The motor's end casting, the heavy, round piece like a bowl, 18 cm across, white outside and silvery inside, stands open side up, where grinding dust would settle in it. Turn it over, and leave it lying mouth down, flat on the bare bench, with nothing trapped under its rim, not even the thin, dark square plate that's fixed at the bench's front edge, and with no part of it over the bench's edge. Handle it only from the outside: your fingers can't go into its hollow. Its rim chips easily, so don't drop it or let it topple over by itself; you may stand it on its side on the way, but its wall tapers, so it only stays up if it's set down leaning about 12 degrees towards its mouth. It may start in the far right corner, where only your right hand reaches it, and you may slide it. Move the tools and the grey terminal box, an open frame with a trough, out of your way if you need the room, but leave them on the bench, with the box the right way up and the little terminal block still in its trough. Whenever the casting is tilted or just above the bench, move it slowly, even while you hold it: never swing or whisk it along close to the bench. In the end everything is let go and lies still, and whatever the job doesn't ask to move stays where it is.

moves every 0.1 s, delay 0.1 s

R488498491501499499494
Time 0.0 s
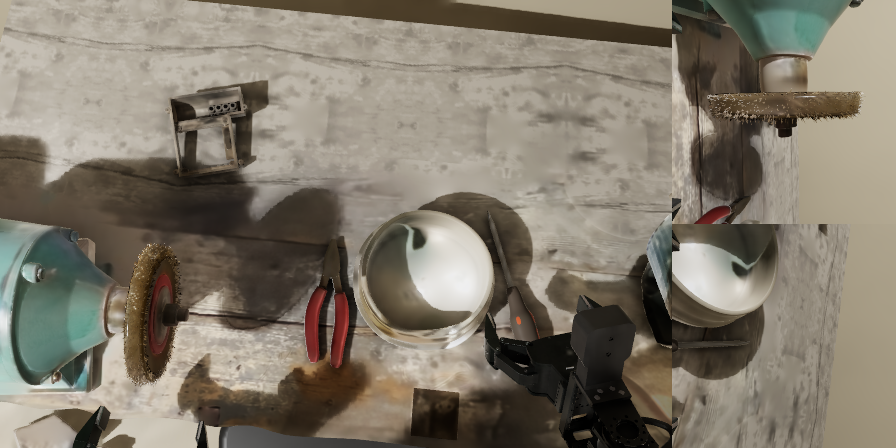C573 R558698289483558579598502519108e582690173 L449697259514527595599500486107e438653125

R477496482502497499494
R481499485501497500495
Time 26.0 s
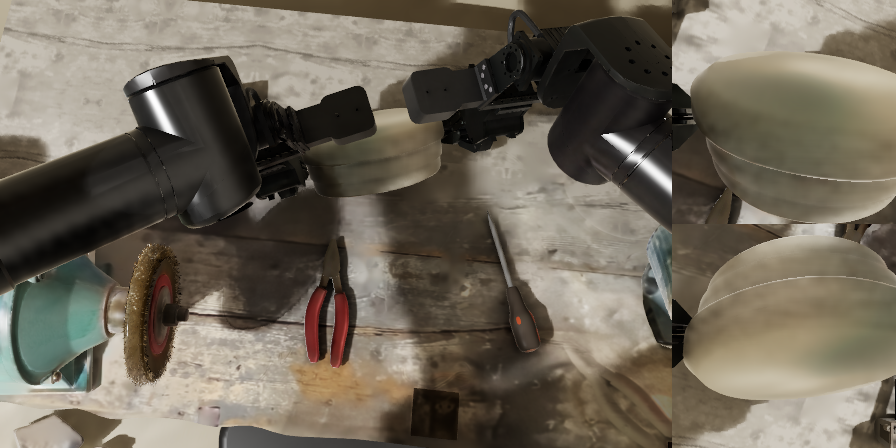C573 R535697341470595506476486596000e595628264 L487697328521596520528514405000e425611263

R492497497512497505500 L516493501512502500500
R492499498512497505500 L517495503513503500500
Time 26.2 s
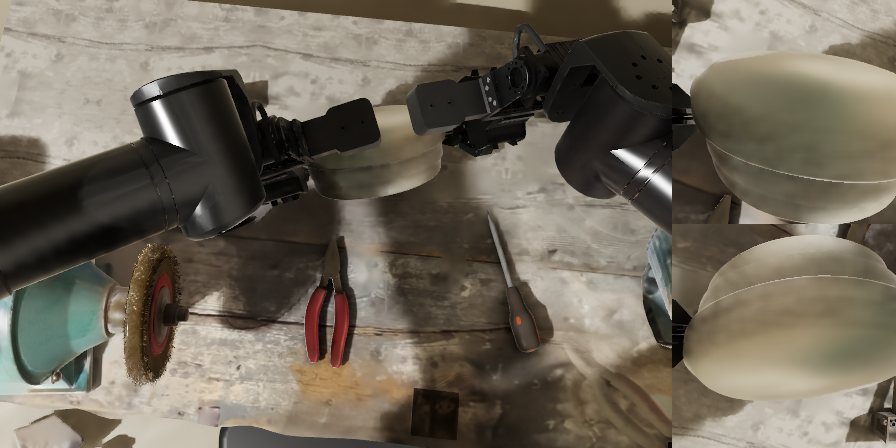C573 R536697341468594514476478595000e599629262 L488697328519594527528522406000e424611263

R492500500512497505500 L517497505513503501500
R491502502512497505500 L516498507513502501500
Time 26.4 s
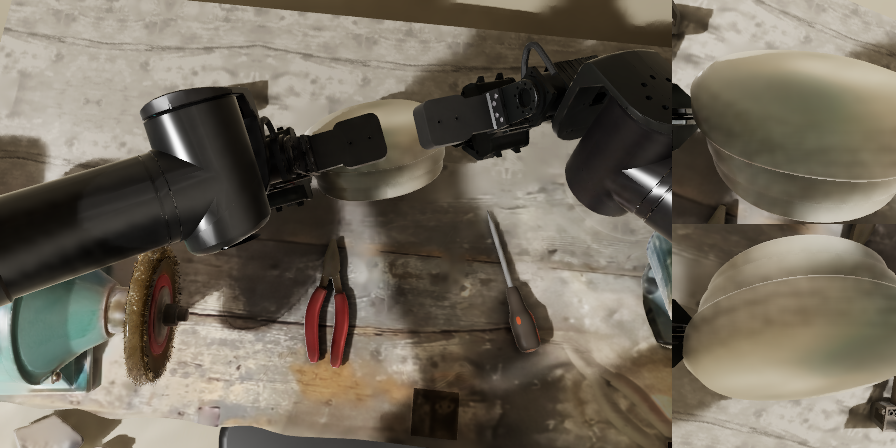C573 R537697342466591522476469592000e603630259 L489698329517592536526531409000e424612263

R491502504512497505500 L516499509514502501500
R491503505512497505500 L517500509513503501500
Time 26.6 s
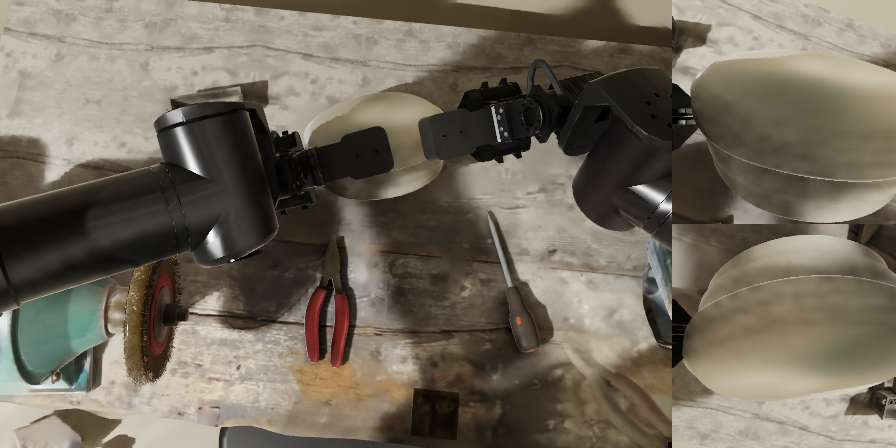C573 R537698344464588531477460589000e606631257 L489699331514588544525540412000e424614263

R491503505512497505500 L517500509513503501500
R490503505512496505500 L516501510514502501500
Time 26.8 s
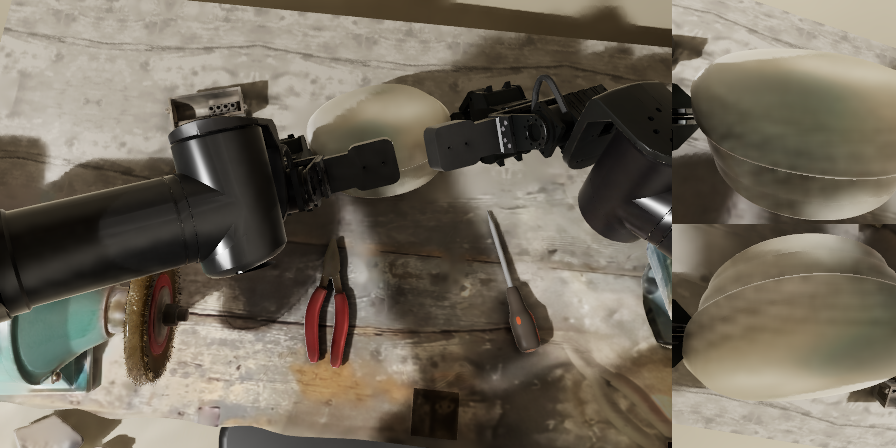C573 R538699346463585537478453586000e607633256 L490699333513586550524546415000e425616264

R489504504512496506500 L515503509513502501500
R489505503512497506500 L515504508513503501500
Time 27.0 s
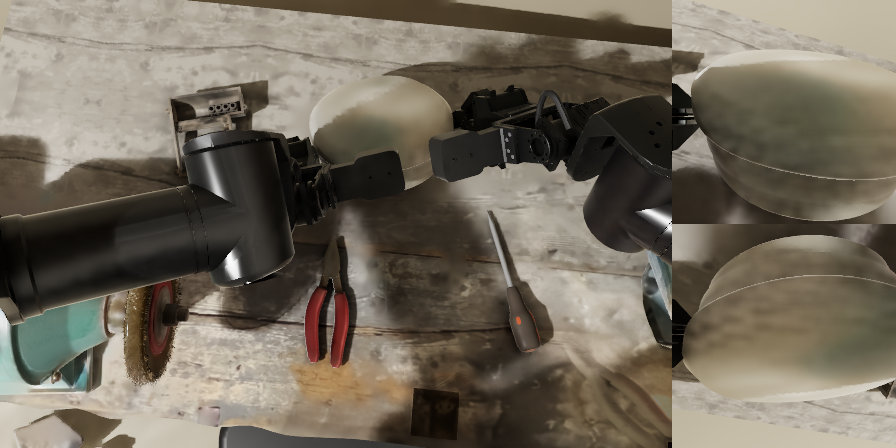C573 R539701349460579547479443579000e609635254 L491701336510579560523557421000e426619264

R490505502512497505500 L515503507513503502500
R489506499509496504500 L515505504510502501500
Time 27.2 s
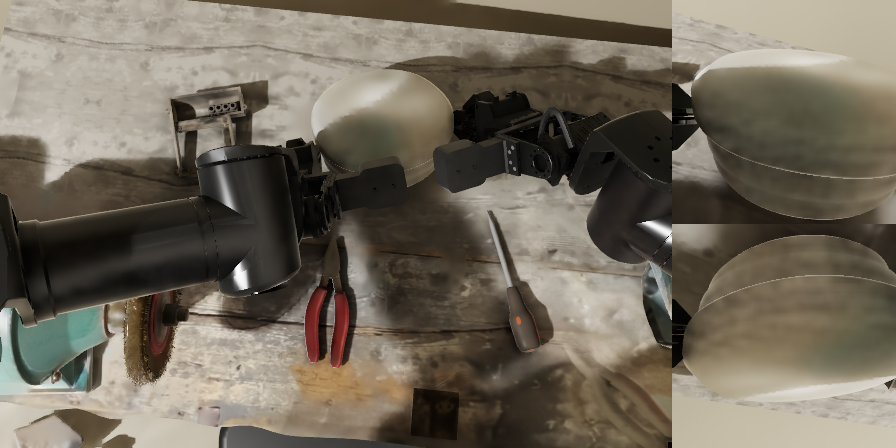C573 R539702351458573554481435574000e610637252 L491702338508574567520565426000e427621265

R489508497506496503500 L514505502508502500500
R488509493505497503500 L513506499506502499500
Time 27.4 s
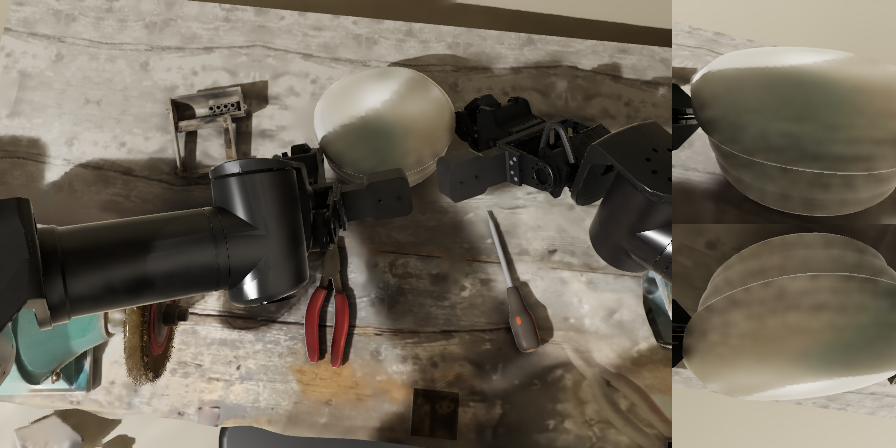C573 R540704352457570557482431570000e611638251 L492704338507571570519568429000e428623265

R489510489503497502500e502512494 L514506496505502498500
R489511487501497502500 L514507494503502498500
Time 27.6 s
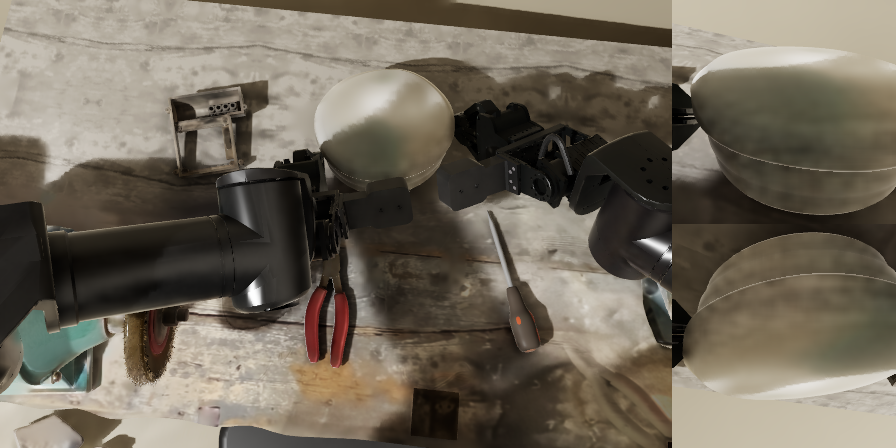C573 R540707351456567560482428567000e611641250 L492707338506568573518572433000e429626265

R489510488500497502500 L514507493502502498500
R488507490500497502500 L514504495502502498500
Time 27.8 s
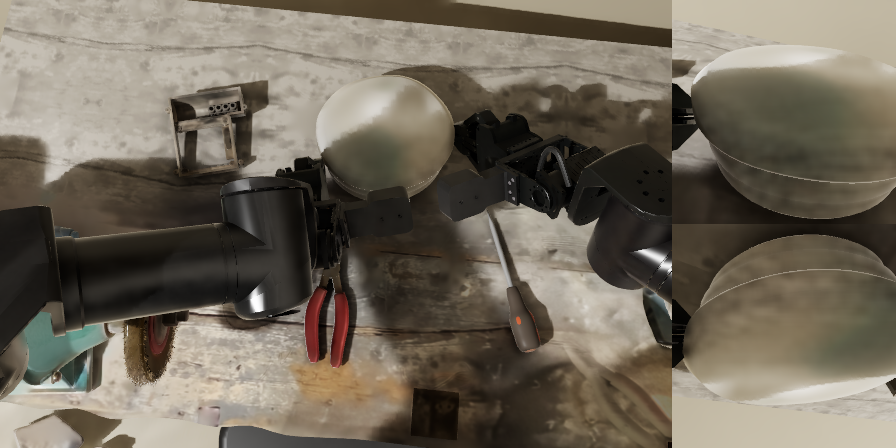C573 R541710350456567560482428567000e612643249 L492710336506567574518572433000e429629265

R487504491501497502500 L513502496501502498500
R487503491501497502500 L512500498501502498500
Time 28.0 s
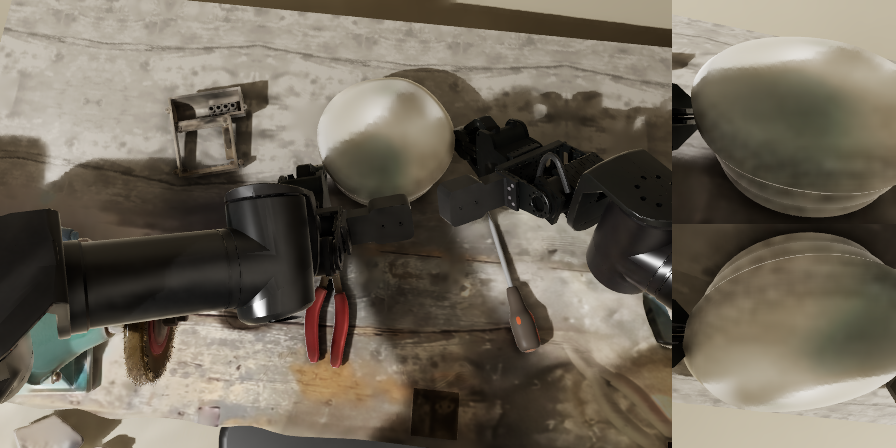C573 R541711349456567560482428567000e612643249 L493712335506567574518572433000e430630265

R487503492500497501500 L512500499502502497500
R487503492500497501500 L512500499502502497500
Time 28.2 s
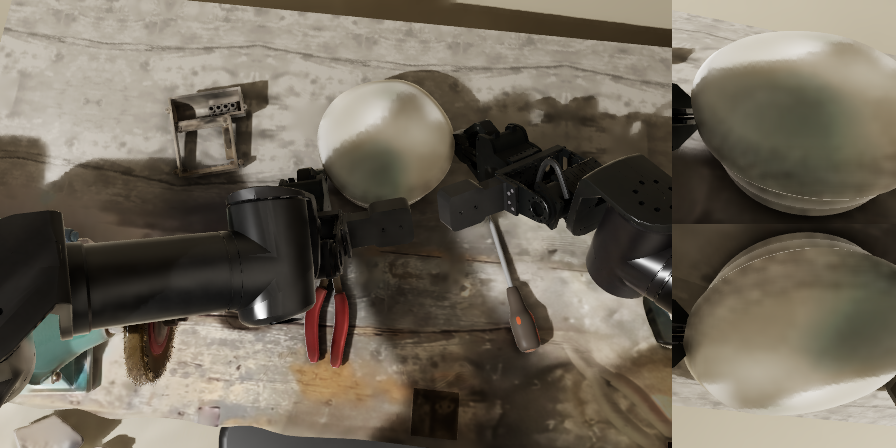C573 R541712348456566561482427566000e612644248 L493713335506567574517572433000e430631265

R486504492500496502500 L511501498501502498500
R488504492499496502500 L508501498
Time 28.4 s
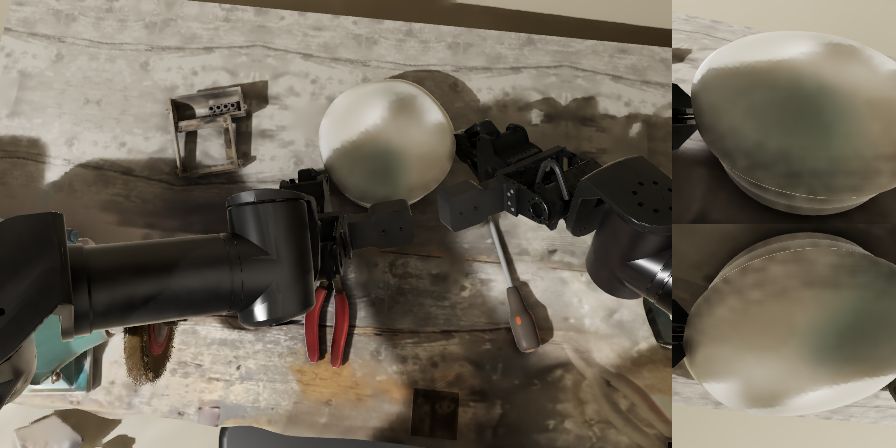C573 R541713349456565562483427566000e612644248 L493714335507566574518573434000e430631265

R491504493499497501500 L507500498
R493503495499497501500 L505500498
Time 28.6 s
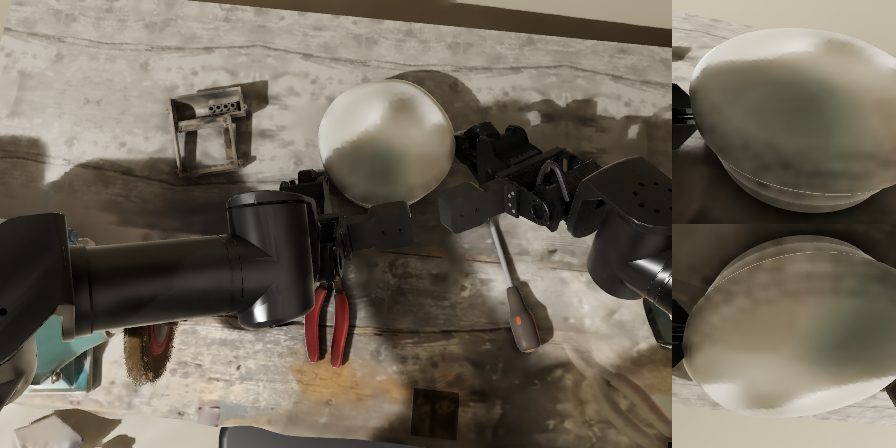C573 R541713348455565561482426565000e612644248 L493714335507566575517573434000e430631265

R495503496499497501500 L504500499
R498502497 L502500499
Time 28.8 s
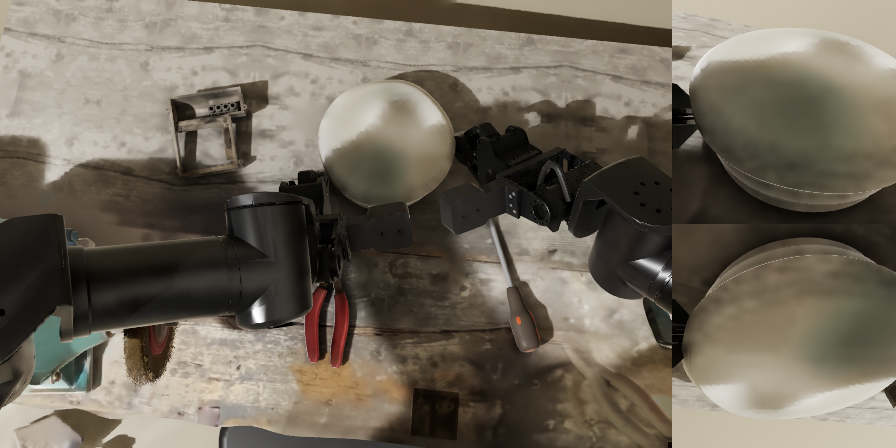C573 R541714348454565561482427565000e612644248 L493714335508566575517573434000e429632265

R499502498 L501500499
R499502498
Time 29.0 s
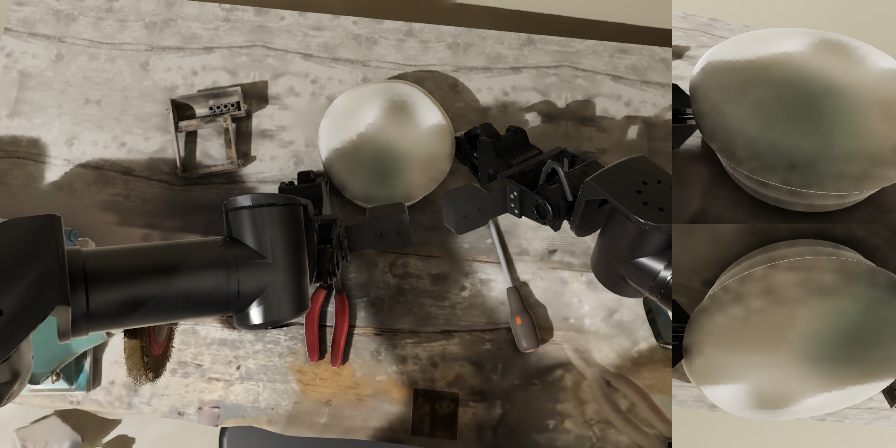C573 R541714348453565560482427565000e612644248 L493714335509566575518573434000e429632264

R499502498
R499501498
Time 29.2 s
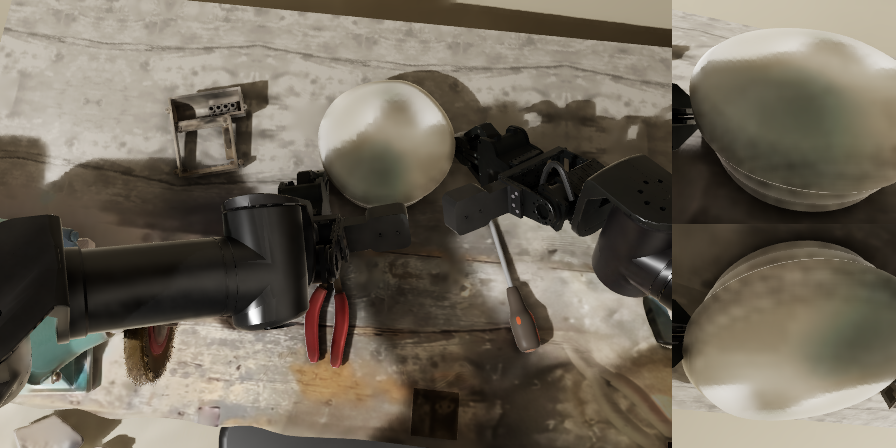C573 R541714348453565560481427565000e612644248 L493714335509566575518573434000e429632264

R499501498
R499501499
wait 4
R505496501 L494496498
R512492503 L487492496
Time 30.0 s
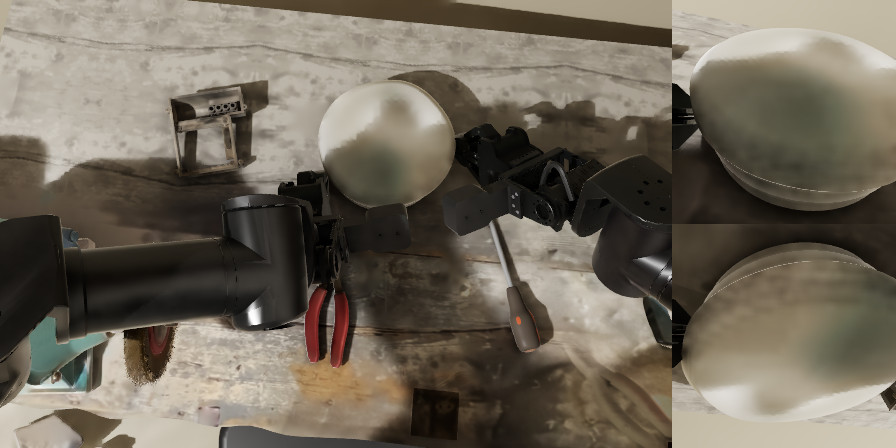C573 R541714347453565559481427566000e612644248 L493714334509566575518573434000e428631264

R517479506498501499521 L484479497498499499521
R519467509495502498521 L483469498495499499521
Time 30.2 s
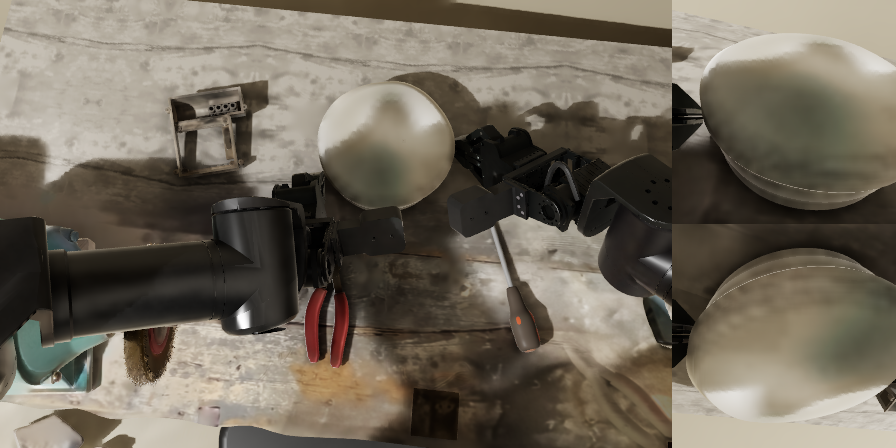C573 R543713347452567557480429567002e613643247 L491712333510567574518572433002e425629263

R515455512494501498538 L486458504493499498538
R513452514493501497526 L488454507492499498527
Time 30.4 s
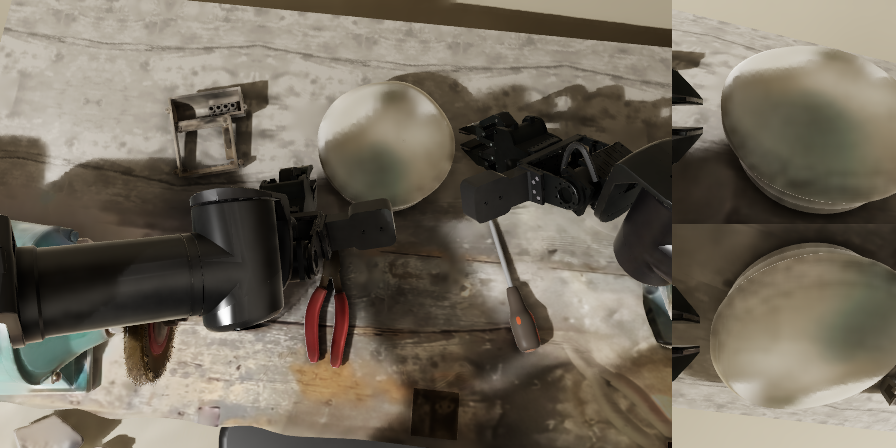C573 R545709347453570554480432570016e614641247 L489708332511569571519569430016e422626263

R512450515493501497536 L489452509492499498537
R512450516493502498525 L488453508492499498525
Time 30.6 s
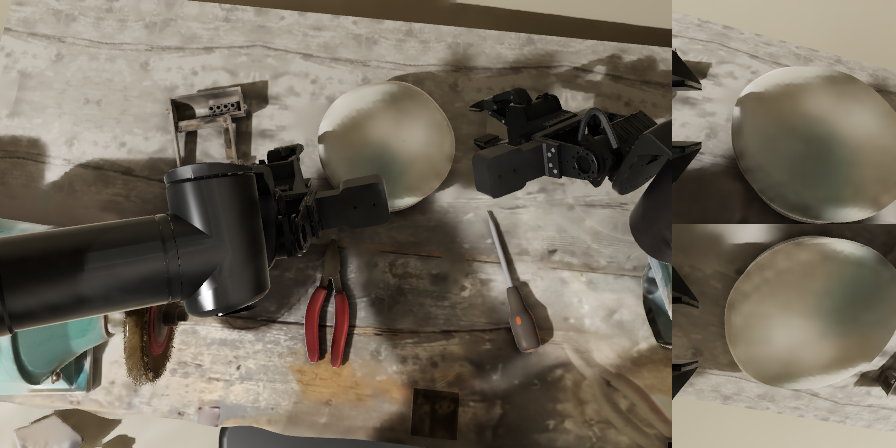C573 R548698349455576548477439576044e615636249 L487698332513576564520561424044e419617261

R508468512497502499515 L491470507496499499515
R504485508 L494487506
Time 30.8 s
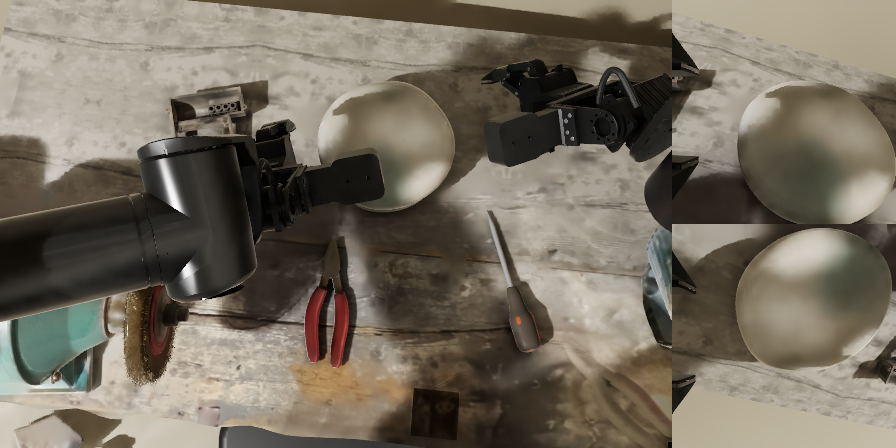C573 R549690351456578544477443579061e614632251 L486689333514579560521557421062e418612260

R503498503 L496500501
R503498503 L496500501
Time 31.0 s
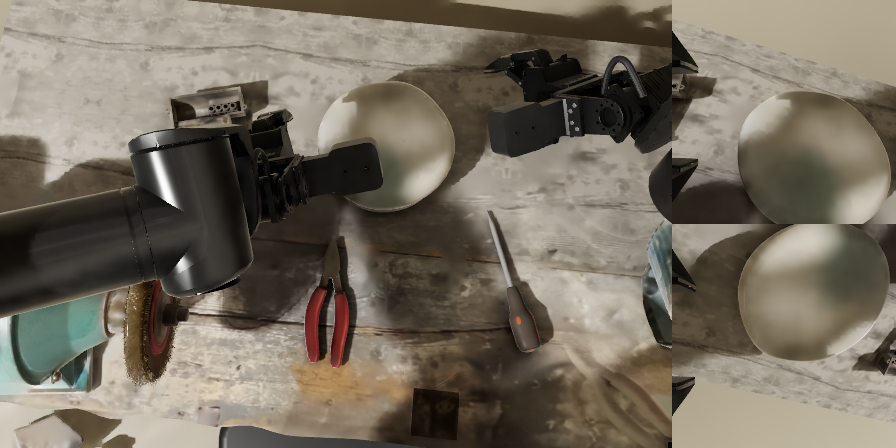C573 R549688352456578544477443579063e614631251 L485688334514579560522557421064e417611260

R503498503 L496500501
R502498502 L496500501
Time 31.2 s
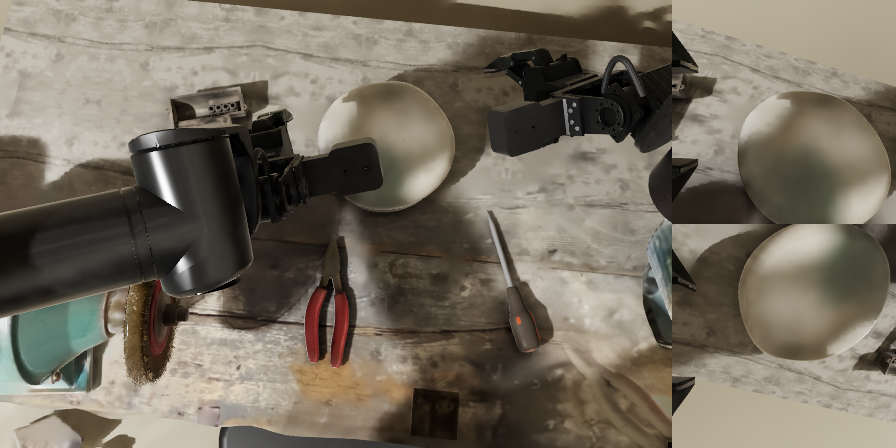C573 R550688352457578544478443579063e614631251 L485688334514579560521557421064e417611260

R501499501 L497500501
L498500500
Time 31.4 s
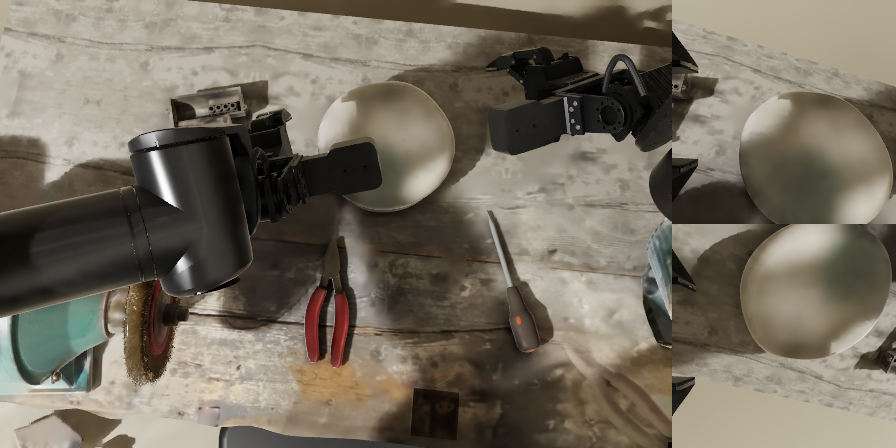C573 R550688352457578545478443579063e614631251 L485688334514579560522557421064e417611260

hold
hold
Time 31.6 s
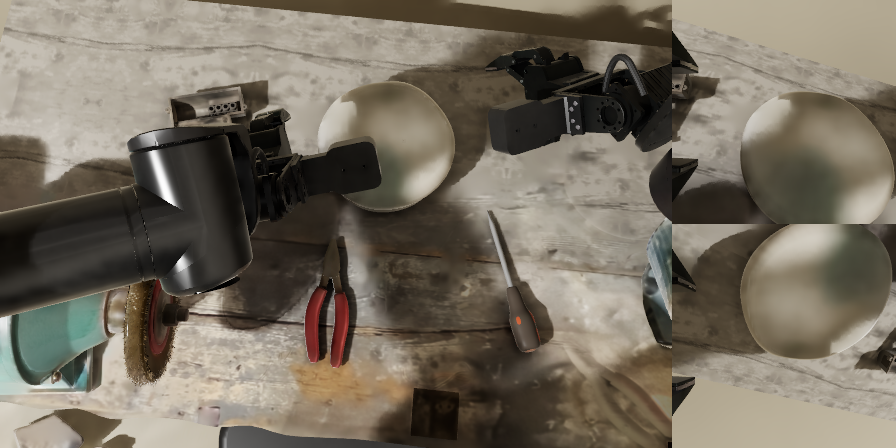C573 R550688352457578545478443579063e614631251 L485688334513579560522557421064e417611260

hold
hold
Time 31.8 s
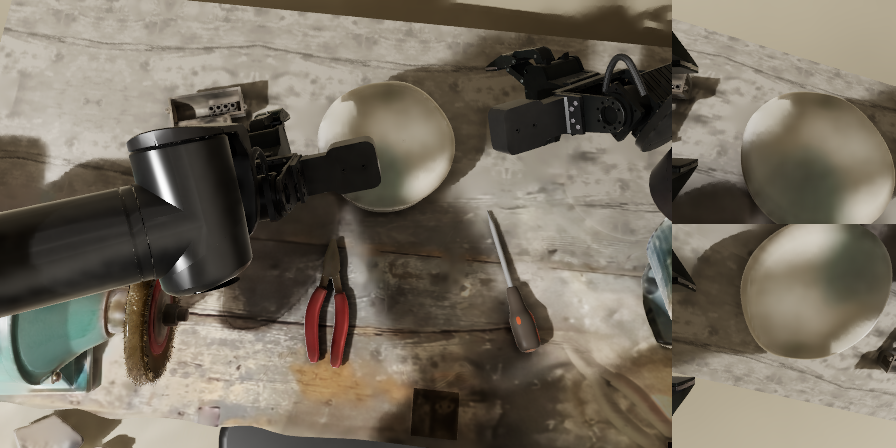C573 R550688352457578545478443579063e614631251 L484688334513579560522557421064e417611260

hold
hold
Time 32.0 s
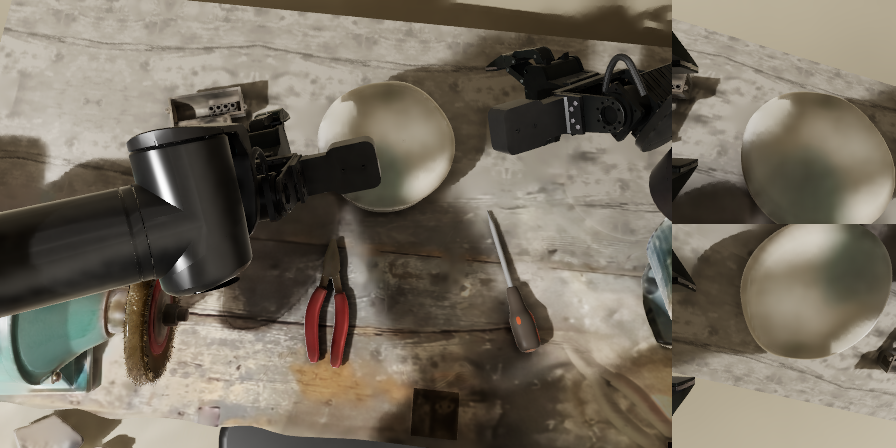C573 R550688352457578545478443579063e614631251 L484688334513579560522557421064e417611260

hold
hold
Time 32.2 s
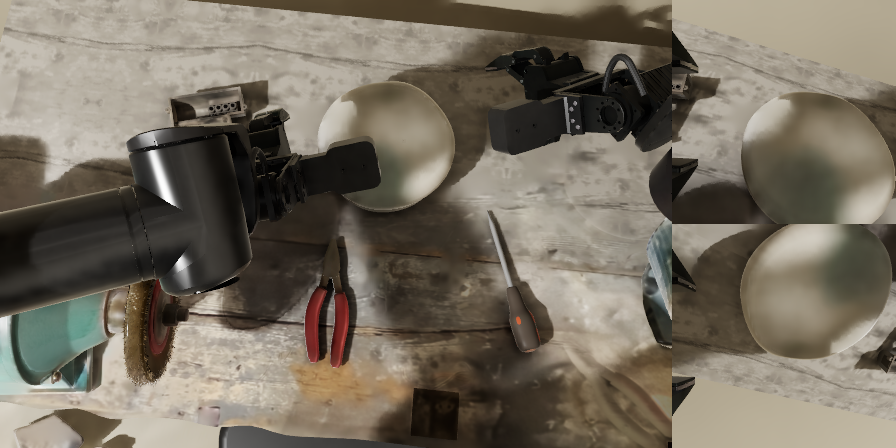C573 R550688352457578545478443579063e614631251 L484688334513579560522557421064e417611260

hold
hold
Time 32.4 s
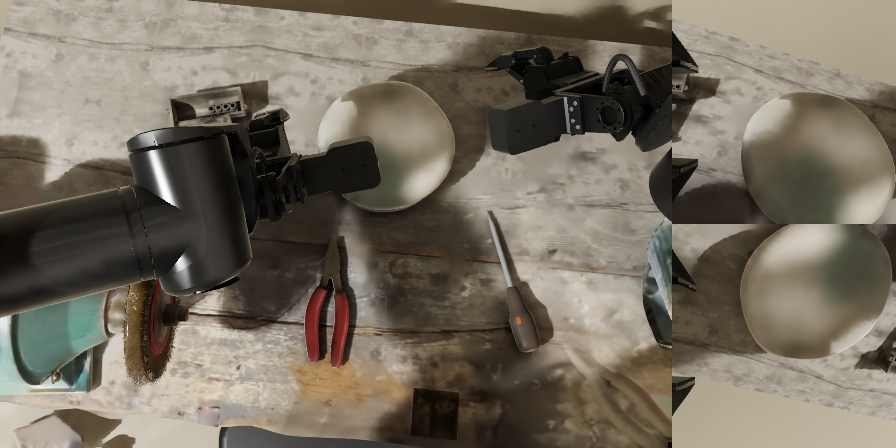C573 R550688352457578545478443579063e614631251 L484688334513579560522557421064e417611260

hold
hold
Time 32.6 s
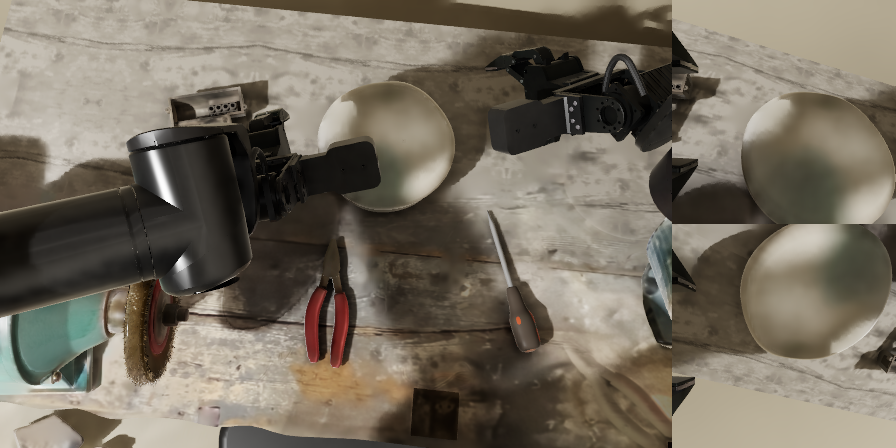C573 R550688352457578545478443579063e614631251 L484688334513579560522557421064e417611260

hold
hold
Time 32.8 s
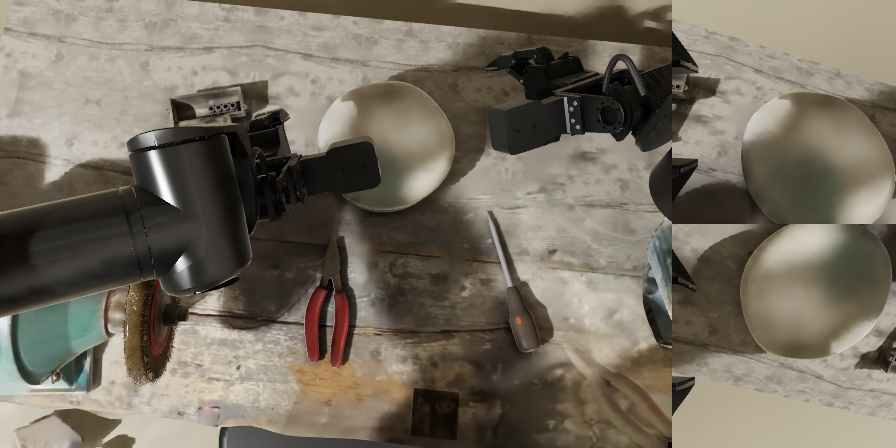C573 R550688352457578545478443579063e614631251 L484688334513579560522557421064e417611260

done
